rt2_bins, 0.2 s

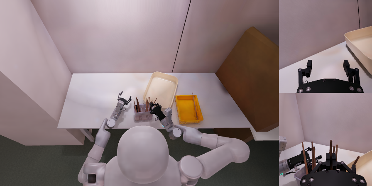R 450 -88 236, 82 55 16, 56 -82 -9, 4. L 588 97 137, 90 -43 8, -39 -88 -26, 69. Camera -81 16 1206, 54 -2 -84, -4 -100 0

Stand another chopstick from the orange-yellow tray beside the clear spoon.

0 127 128 119 128 128 122 255 128 128 128 128 128 128 0
